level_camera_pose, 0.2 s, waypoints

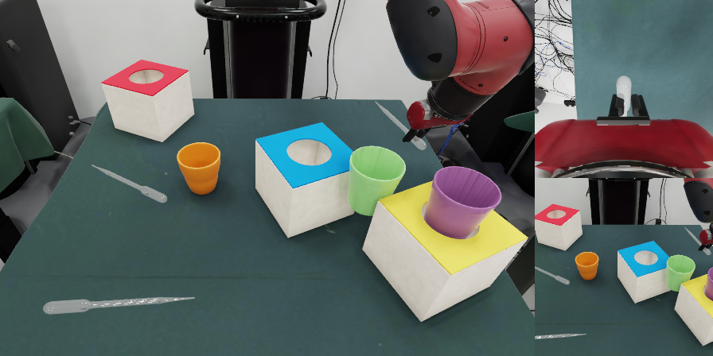R 300 391 571, -9 92 38, -97 0 -24, 9. Camera 458, 2 66 75, 100 -2 0
R575598393491592538403500476009

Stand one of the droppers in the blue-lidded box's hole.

R569581389494597524403500475000
